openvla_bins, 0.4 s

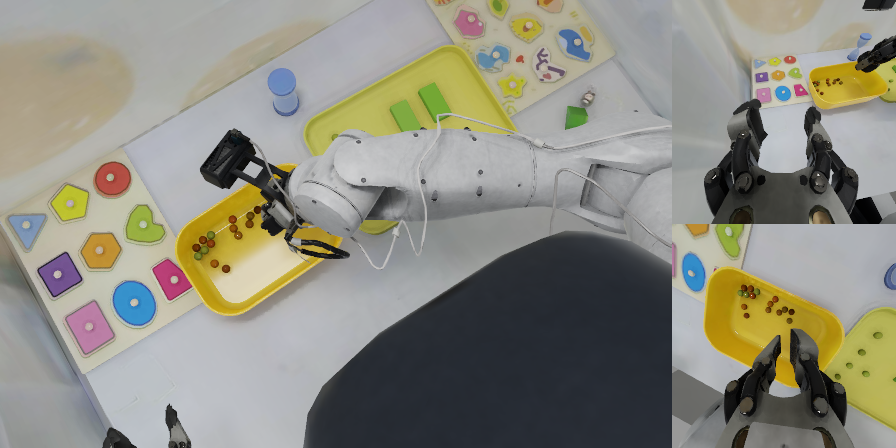R -91 -22 955, -43 9 90, 51 -80 32, 12. L -227 240 809, -36 -79 50, 92 -38 7, 54. Camera 1025, 0 -19 -98

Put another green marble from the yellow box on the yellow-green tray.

86 148 130 129 125 139 25 128 128 128 128 128 128 116
